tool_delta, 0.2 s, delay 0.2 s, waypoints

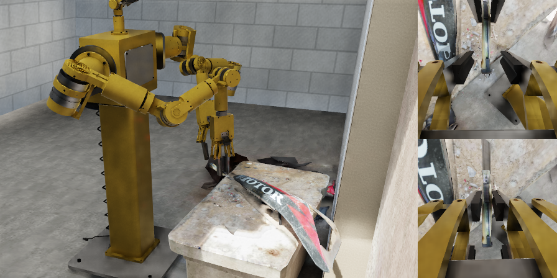R 55 749 1684, 3 100 -8, -91 0 -42, 17. L 17 718 1763, 13 94 -31, -91 -1 -42, 45. Camera 886, 0 34 94, 100 0 0

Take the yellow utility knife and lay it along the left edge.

R502501477500500498483 L501499499500500500501
